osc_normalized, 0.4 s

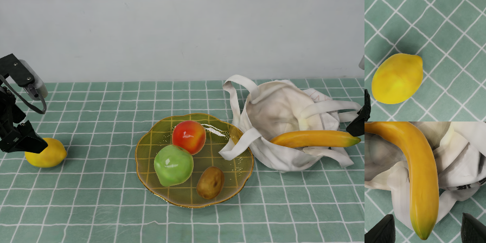R 404 -314 122, 20 31 -93, 72 -69 -8, 51. L 371 298 151, 26 -29 -92, -76 -65 -2, 88. Camera 1 20 546, 70 1 -72, -1 -100 -2

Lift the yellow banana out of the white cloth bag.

[0.042, 0.071, -0.211, 0.004, 0.001, -0.003, 0.01, 0.000, 0.000, 0.000, 0.000, 0.000, 0.000, -0.76]
